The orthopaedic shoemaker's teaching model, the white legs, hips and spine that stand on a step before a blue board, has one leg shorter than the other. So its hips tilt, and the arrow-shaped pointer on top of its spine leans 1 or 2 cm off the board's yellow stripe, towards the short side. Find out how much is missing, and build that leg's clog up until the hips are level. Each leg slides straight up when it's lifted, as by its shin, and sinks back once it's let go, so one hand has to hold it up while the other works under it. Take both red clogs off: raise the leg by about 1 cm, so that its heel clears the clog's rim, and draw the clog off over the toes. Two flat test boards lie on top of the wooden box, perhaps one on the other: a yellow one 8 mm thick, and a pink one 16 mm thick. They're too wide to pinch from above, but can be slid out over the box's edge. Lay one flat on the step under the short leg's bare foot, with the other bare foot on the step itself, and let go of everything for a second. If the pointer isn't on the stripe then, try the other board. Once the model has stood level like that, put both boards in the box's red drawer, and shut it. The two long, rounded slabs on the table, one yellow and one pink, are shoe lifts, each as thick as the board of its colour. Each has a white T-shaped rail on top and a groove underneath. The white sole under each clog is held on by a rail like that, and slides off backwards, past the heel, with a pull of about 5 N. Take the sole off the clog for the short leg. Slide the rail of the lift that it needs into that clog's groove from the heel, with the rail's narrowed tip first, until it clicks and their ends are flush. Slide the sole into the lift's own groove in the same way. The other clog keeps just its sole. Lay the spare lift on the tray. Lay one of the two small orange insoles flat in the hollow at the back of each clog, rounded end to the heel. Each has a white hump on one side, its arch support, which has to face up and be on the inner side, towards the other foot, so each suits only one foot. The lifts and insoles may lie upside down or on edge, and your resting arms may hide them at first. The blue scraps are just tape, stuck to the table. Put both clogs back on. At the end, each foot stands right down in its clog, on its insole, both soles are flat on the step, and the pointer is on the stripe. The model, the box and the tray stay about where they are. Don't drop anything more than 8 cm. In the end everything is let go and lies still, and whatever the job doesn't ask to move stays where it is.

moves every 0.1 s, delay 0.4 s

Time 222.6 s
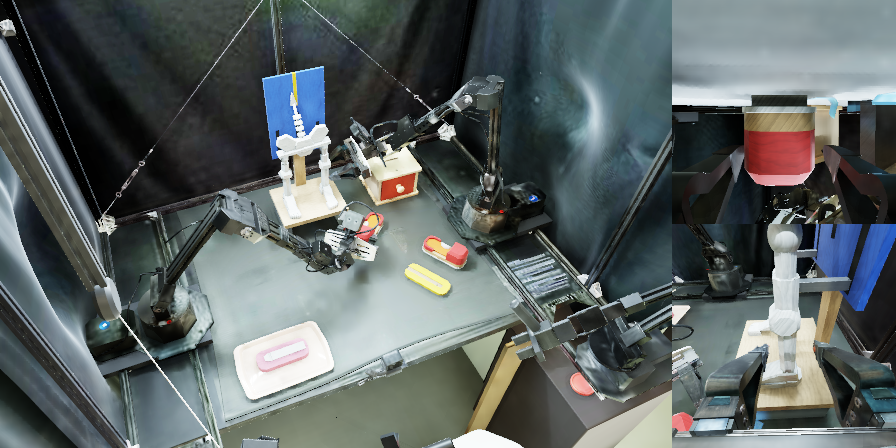C547 R490748535407519469468500595048 L523777504542532585410499544061

R499502495 L499510499
R499502495 L499511499
R499502495 L499511499
R499502496 L499507500
R499501498501499500460 L499504500500500500469
R500500499501499501460 L500501500500500499469
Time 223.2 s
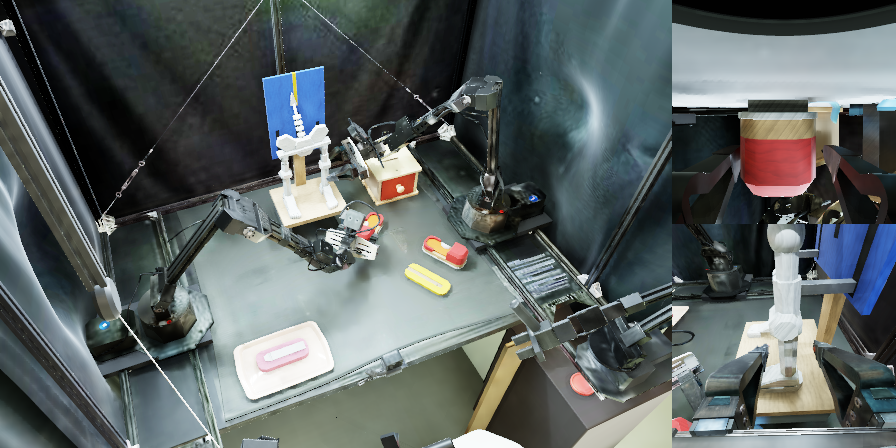C547 R488749534407519468468500595048 L523778506541532585410499544061

R500500500500499500467 L499501500500500500481
R500500500500500500481 L498502500500500500482
R500500499500500500481 L499501500500500500482
R500500499500500500481
hold
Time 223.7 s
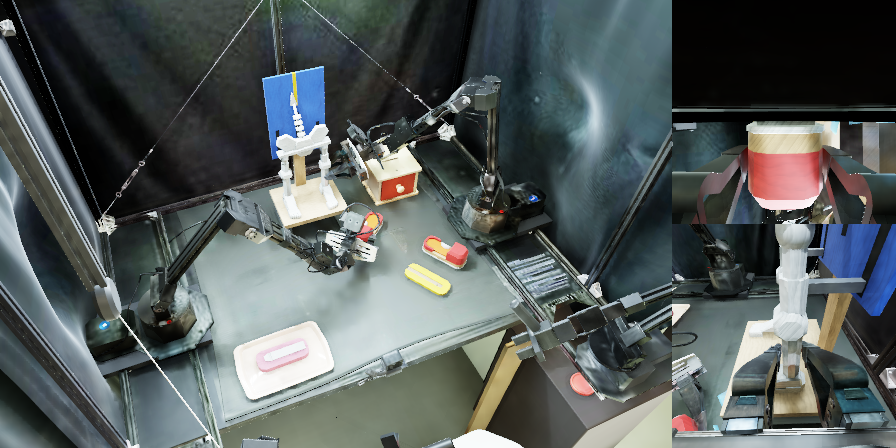C547 R488749533407519468467499594020 L523780506541533585410499544050

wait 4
R500495500 L499496499
R500492500 L500491499
R501481499 L498480500500497500490
R501470499 L497468499500494500490
R501463499 L495458496500489499490
R501460499 L497449493501485496490
R501467499 L500447486502482495490
